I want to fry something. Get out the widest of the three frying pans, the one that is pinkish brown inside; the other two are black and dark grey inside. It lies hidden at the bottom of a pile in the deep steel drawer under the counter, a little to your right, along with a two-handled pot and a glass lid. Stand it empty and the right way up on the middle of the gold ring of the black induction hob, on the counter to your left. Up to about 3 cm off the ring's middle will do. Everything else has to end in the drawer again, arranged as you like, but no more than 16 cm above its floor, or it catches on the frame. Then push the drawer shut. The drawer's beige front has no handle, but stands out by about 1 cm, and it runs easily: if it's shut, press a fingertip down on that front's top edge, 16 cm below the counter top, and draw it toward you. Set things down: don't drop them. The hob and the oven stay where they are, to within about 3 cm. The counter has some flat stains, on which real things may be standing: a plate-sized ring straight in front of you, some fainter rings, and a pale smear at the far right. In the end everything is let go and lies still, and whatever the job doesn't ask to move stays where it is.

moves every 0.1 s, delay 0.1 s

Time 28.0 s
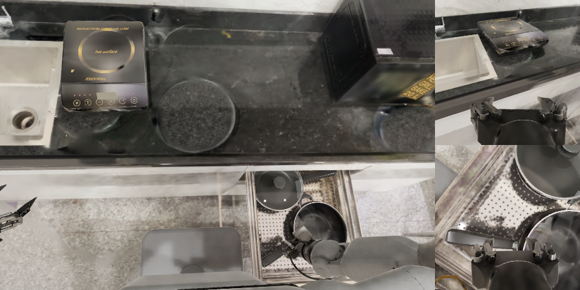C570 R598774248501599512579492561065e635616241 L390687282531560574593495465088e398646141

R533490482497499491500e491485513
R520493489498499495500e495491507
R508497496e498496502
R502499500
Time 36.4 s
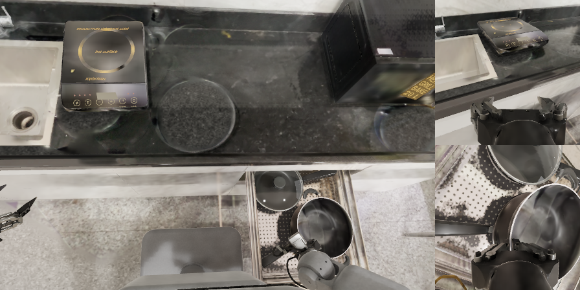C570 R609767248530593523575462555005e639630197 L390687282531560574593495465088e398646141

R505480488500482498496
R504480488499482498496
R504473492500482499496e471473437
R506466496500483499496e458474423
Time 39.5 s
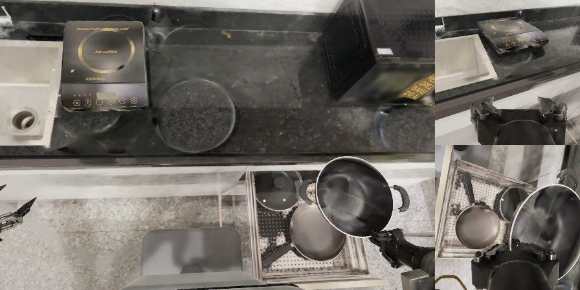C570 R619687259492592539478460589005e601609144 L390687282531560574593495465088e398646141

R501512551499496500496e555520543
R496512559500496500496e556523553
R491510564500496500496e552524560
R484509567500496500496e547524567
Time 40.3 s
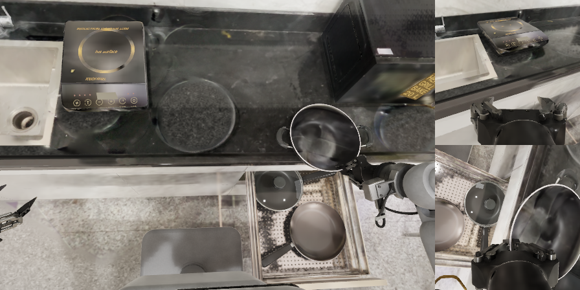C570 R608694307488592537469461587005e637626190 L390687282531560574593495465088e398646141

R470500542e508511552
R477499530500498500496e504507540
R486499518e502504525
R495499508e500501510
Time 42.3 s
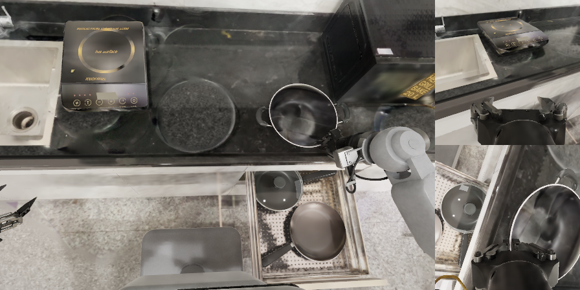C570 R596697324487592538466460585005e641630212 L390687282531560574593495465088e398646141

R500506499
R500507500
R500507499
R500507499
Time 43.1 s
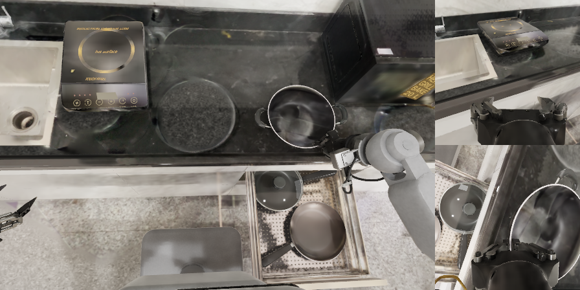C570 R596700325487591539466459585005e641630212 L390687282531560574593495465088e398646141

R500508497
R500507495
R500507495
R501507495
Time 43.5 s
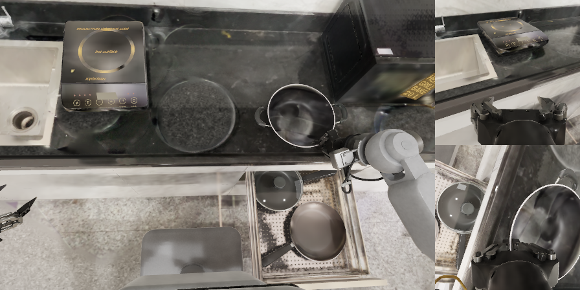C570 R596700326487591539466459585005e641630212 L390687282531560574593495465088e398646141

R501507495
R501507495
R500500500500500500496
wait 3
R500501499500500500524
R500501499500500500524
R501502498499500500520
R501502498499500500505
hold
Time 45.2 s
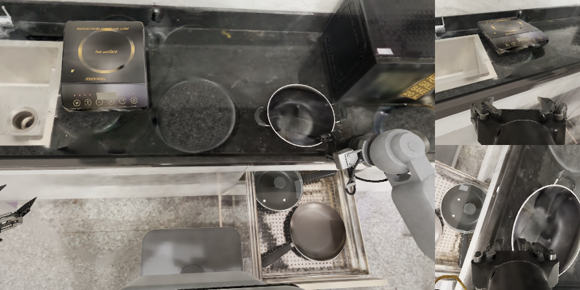C570 R597696323487592538466460585028e640630209 L390687282531560574593495465088e398646141

R503463474
R501467469
R499481481e498507483
R498493495e500507496
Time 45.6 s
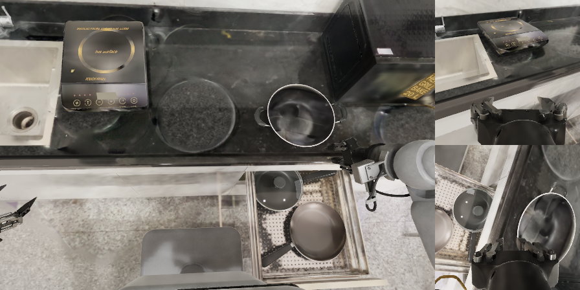C570 R599683312487591539467459585028e640629200 L390687282531560574593495465088e398646141

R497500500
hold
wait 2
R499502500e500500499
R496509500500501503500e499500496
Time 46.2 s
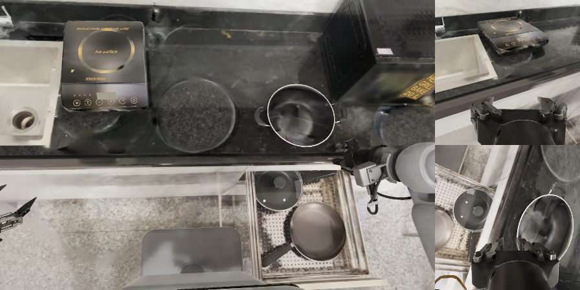C570 R598682312487591539466459585028e639631198 L390687282531560574593495465088e398646141

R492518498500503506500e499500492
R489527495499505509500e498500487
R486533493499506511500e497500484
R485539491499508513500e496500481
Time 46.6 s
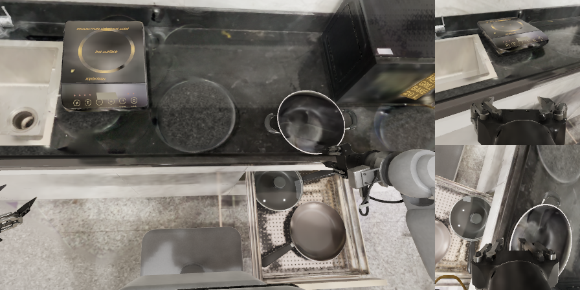C570 R594692311479589540477455586028e638631194 L390687282531560574593495465088e398646141

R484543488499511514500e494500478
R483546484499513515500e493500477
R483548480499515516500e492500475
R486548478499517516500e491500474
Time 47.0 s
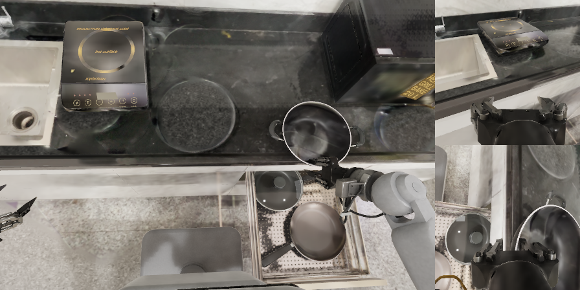C570 R589706309469583547500451587028e637631187 L390687282531560574593495465088e398646141

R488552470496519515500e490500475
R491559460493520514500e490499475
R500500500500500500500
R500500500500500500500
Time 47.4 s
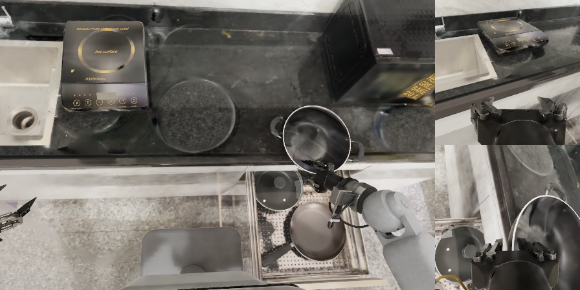C570 R586708310466576556515445582029e634632181 L390687282531560574593495465088e398646141

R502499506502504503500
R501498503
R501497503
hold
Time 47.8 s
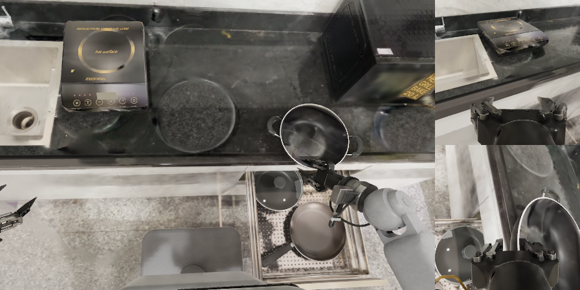C570 R586708311466575557516445582028e634632181 L390687282531560574593495465088e398646141

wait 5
R505489493
R510478486
R515464477
R517458471
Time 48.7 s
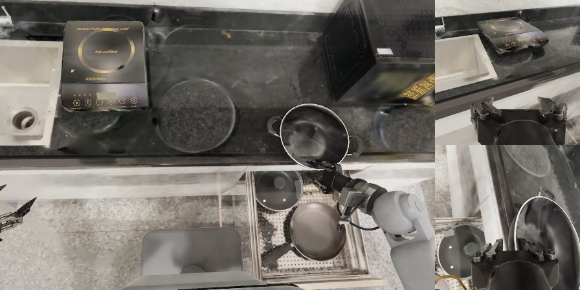C570 R590702307466575556517446582028e632632175 L390687282531560574593495465088e398646141

R518458466
R517461463
R516463460
R516465458
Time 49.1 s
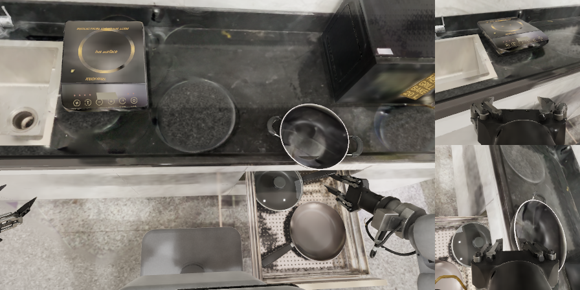C570 R598683290465575556517446582028e621635158 L390687282531560574593495465088e398646141

R510480475
R504493494
hold
hold
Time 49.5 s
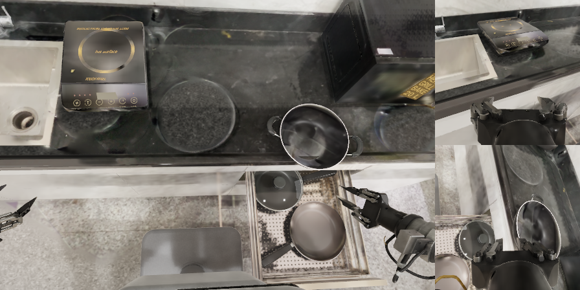C570 R600678284466575557517445582028e615636151 L390687282531560574593495465088e398646141

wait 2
R500502501501501500500e499500499
R500508505501504502500e498500498
R501516509501507504500e498500498
R502524512501510506500e498499498
R504532513501513507500e498498498
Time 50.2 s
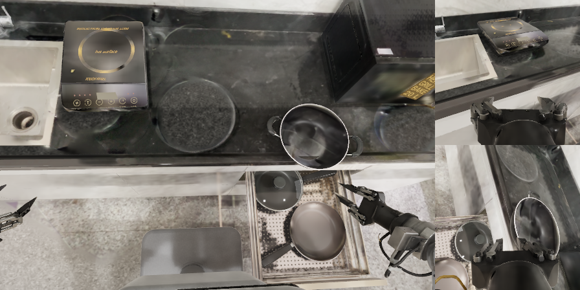C570 R601683288468572562527444578028e615636151 L390687282531560574593495465088e398646141

R506540511500515507500e497498497
R508546508500517507500e497498497
R510550504500519505500e496498496
R511554497499520504500e496498496
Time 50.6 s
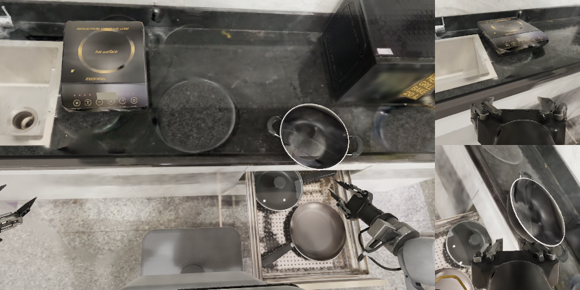C570 R606698293477568570548446569028e614635150 L390687282531560574593495465088e398646141

R510555490499519502500e496497496
R510554483498518500500e496497496
R508550478497517498500e496498496
R507544475497515497500e496498497
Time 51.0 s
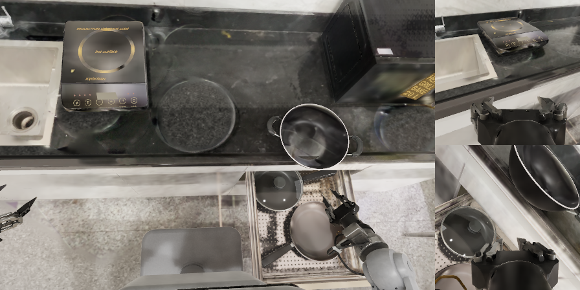C570 R612719289497569573565446553028e612634148 L390687282531560574593495465088e398646141

R504538474498513496500e496498497
R502531474498510496500e497498497
R499524476498508497500e497498497
R500517481498506497500e498498498
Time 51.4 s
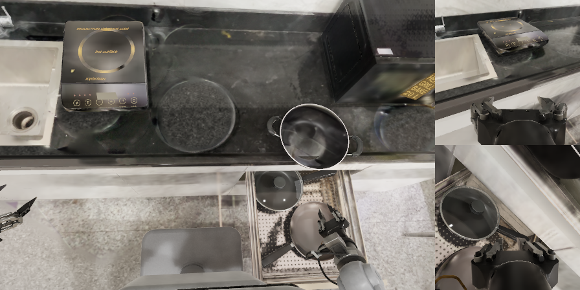C570 R615733279514570570570443542028e611634147 L390687282531560574593495465088e398646141

R498510488499503498500e499499499
R498503495e499500499
R499501498
hold
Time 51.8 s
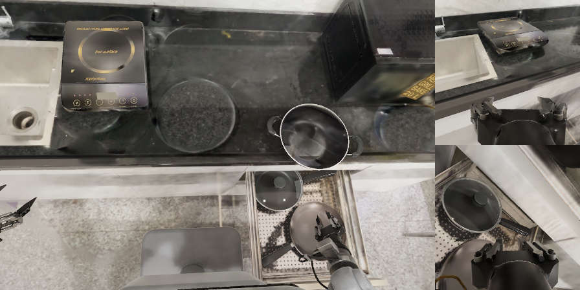C570 R615736275519570569571442540028e611634147 L390687282531560574593495465088e398646141

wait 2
R497501501500501501500e501502501
R493504505502503504500e503507503
R486508511504505507500e506515507
R481513514505507510500e510522511
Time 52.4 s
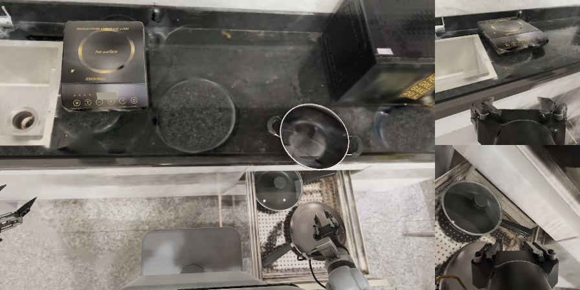C570 R613737277518570569574444537028e611636148 L390687282531560574593495465088e398646141

R477518516504510513500e512528515
R474523516503511514500e514532520
R470527515502512514500e516534525
R469532510499513513500e517534530
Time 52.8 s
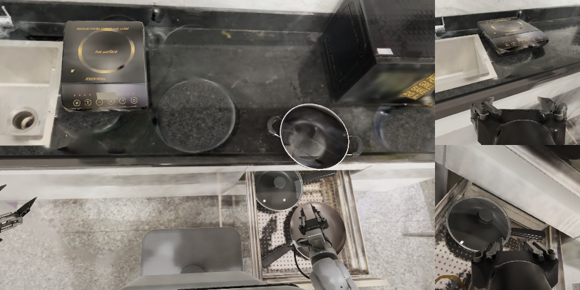C570 R602746283516569570589459519028e617648156 L390687282531560574593495465088e398646141

R469536504496512512500e517533534
R471539497493511509500e517530537
R476540489490510506500e516526540
R480539482487508502500e516522542
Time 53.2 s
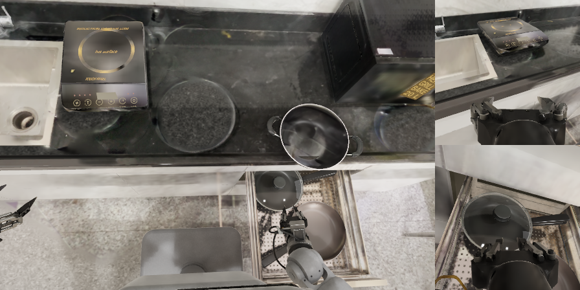C570 R592760282518577562596472507028e623659168 L390687282531560574593495465088e398646141

R489537476485506499500e515517542
R497532471485504496500e514511541
R507526468485503492500e512506539
R514521466485502490500e510504536
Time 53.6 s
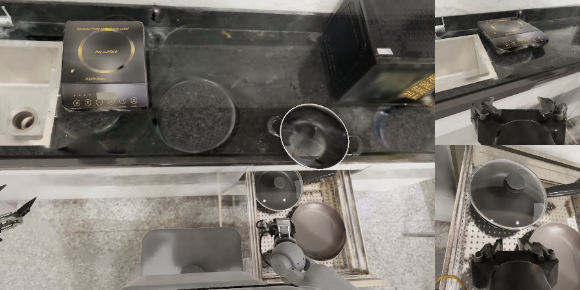C570 R589774271525587542596471504028e629665184 L390687282531560574593495465088e398646141

R519515469486501490500e509500531
R522509472488501490500e508498526
R522504478490500491500e506497521
R518502484493500493500e504497515
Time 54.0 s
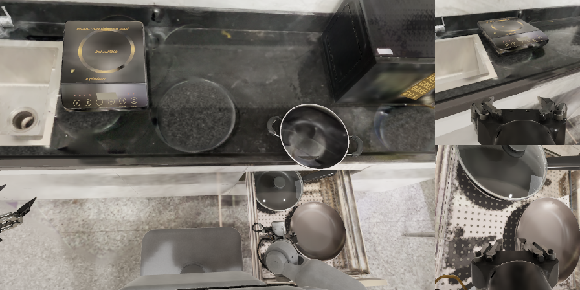C570 R597779256539589523590458509028e632665197 L390687282531560574593495465088e398646141

R513500491496500495500e502498509
R506500496e501500504
R502500499
hold
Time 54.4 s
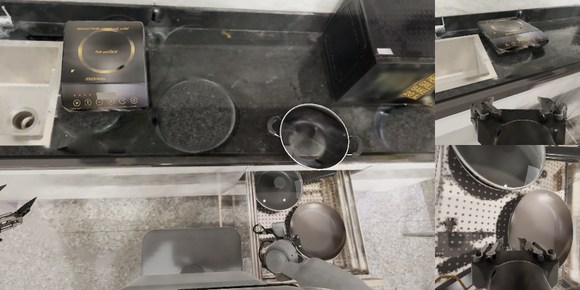C570 R600779254543588520588455511028e633664200 L390687282531560574593495465088e398646141

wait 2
R502503500
R502504501
R501505501
R500505501e502499510
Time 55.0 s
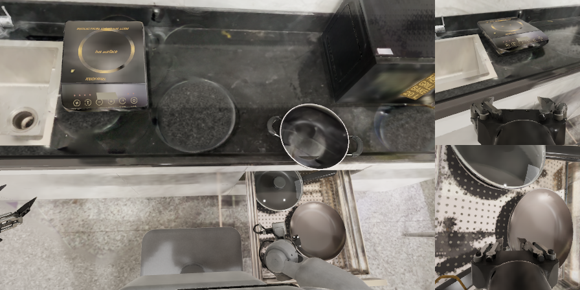C570 R601780254543588520588454510028e633665200 L390687282531560574593495465088e398646141

R500506500e502499512
R503504502
R502505501
R502505501
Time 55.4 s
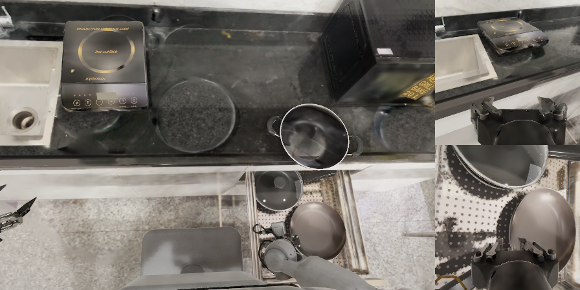C570 R601782254543588520588454511028e633665203 L390687282531560574593495465088e398646141

R500504501
R501503501e502498509
R501504501e502497511
R503504502
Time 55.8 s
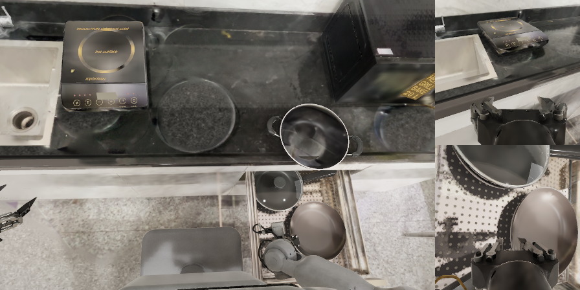C570 R602784255543588520588454511028e633665204 L390687282531560574593495465088e398646141

R503505501
R503505501
R502505501
R501504501
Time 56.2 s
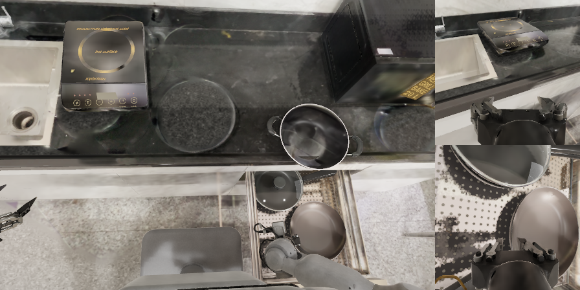C570 R602785255543588520588454511028e633665206 L390687282531560574593495465088e398646141

R502504501e501499508
R501503501e502498509
R503503502
R502504501
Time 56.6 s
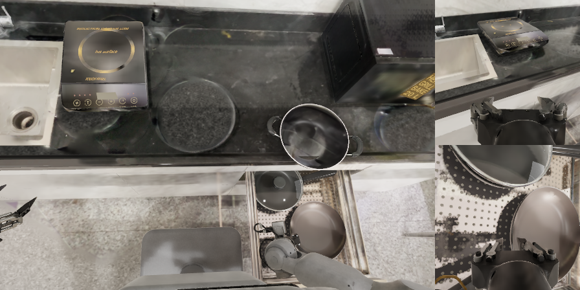C570 R603787256543588520588454511028e634665207 L390687282531560574593495465088e398646141

R503505501
R502505501
R502505502
R502505502e501500507
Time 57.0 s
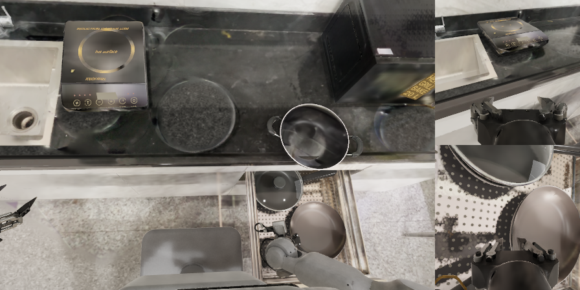C570 R604789256543588520588454511028e633666208 L390687282531560574593495465088e398646141

R502504501e501499508
R503504501
R502503501
R501502501
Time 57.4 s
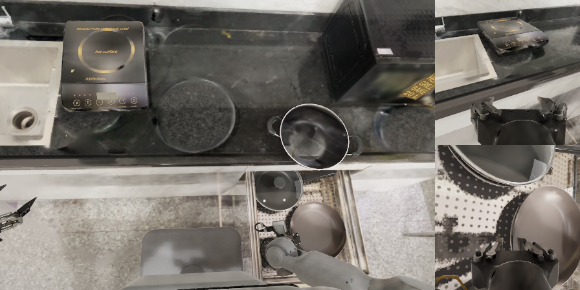C570 R605790256543588520588454511028e633666210 L390687282531560574593495465088e398646141

hold
hold
hold
R499500500500500500472
R500500500500500500472
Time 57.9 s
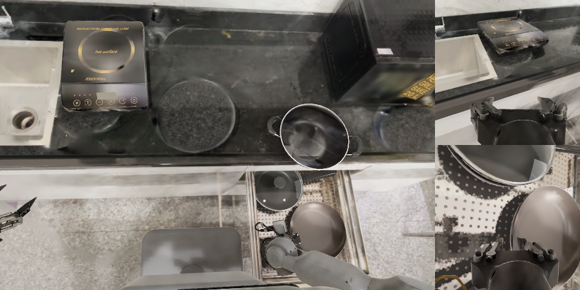C570 R605790256543588520588454511023e633666210 L390687282531560574593495465088e398646141

R500500500500500500482
hold
hold
hold
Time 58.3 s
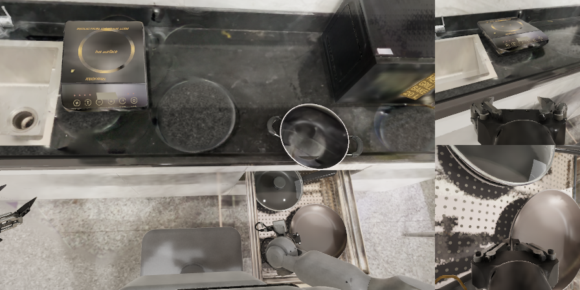C570 R605790257544588520588454511004e634665210 L390687282531560574593495465088e398646141

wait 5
R498487499500498503497
R497474499500497506497
R496457504500492506497
R497447510501487506497
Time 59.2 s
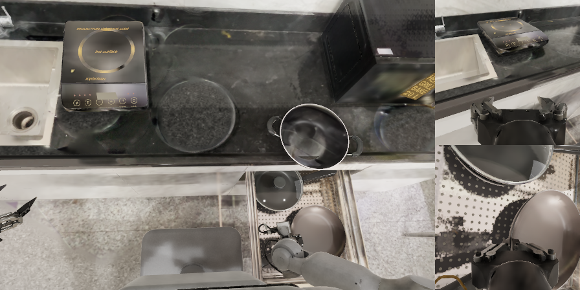C570 R603782255536591520591461516004e637653212 L390687282531560574593495465088e398646141

R499453515501483503497
R499462517501480500497
R499467517501480499497
R503467517501480498497
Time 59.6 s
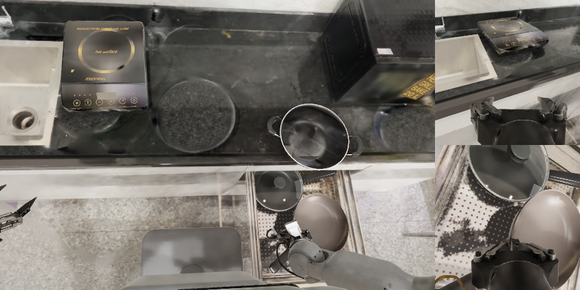C570 R602768259527593527587465536004e640632216 L390687282531560574593495465088e398646141

R506465511501480498497
R510463506501481499497
R515462497500481498497
R518461491501480498497
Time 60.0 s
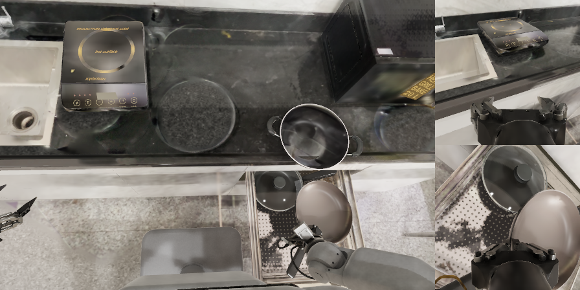C570 R604755262518593533573465558004e636608222 L390687282531560574593495465088e398646141

R519460488501480498497
R521460486500481498497
R521461487500481498497
R522461487500481498497
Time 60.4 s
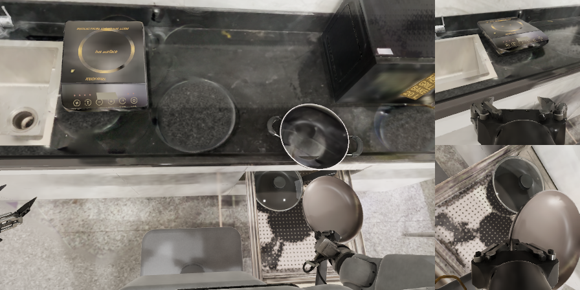C570 R610739258508592538554464576004e622581230 L390687282531560574593495465088e398646141

R523461487500481498497
R525460488501481497497
R525460488501481497497
R525460489502481498497
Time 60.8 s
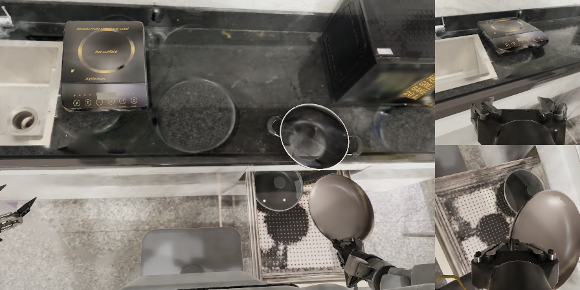C570 R615724252497593538531465589004e606565233 L390687282531560574593495465088e398646141

R526460490502481498497
R527460490501482497497
R527459491502481497497
R526458491502481498497
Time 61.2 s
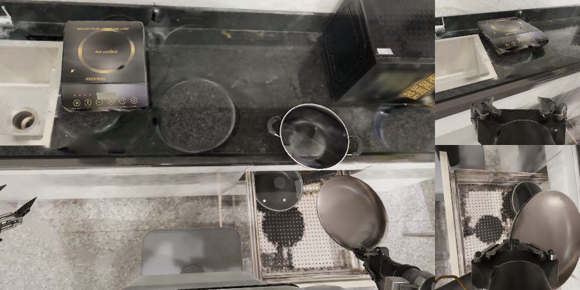C570 R622708246486592536505465593004e595557230 L390687282531560574593495465088e398646141

R526458491502482498497e486490482
R526458491502481497497e488492485
R525459490502481498497
R525458490502481498497
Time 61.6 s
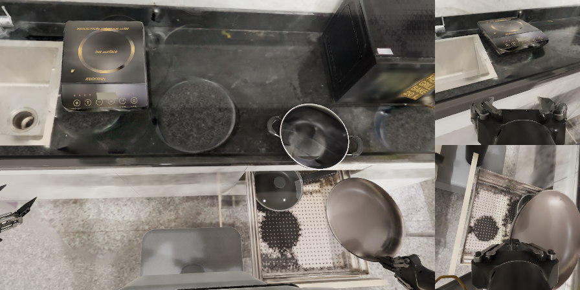C570 R629693240477592531479464591004e590553222 L390687282531560574593495465088e398646141

R525458491502482498497e495497490
R525457492502481498497e497499502
R517474495501489498497
R510489501502497498497
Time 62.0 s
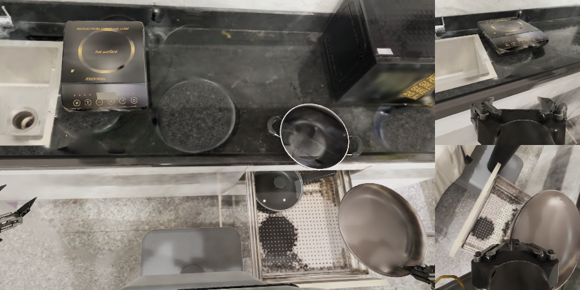C570 R636678235470592525456464582004e589552217 L390687282531560574593495465088e398646141

R501497503
R500498503
R501498503
R501498503
R501498502
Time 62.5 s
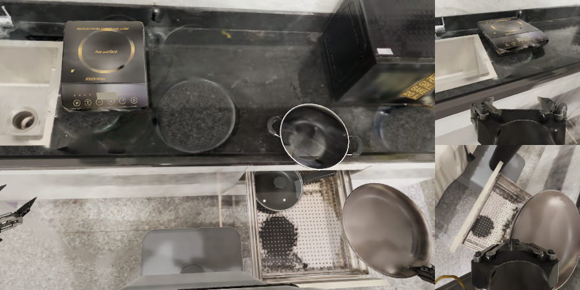C570 R637677235471592525455463581004e589552216 L390687282531560574593495465088e398646141

hold
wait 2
R500499503e499500501
R500500511501500499497e498499501
R501500523503499498497e497499500
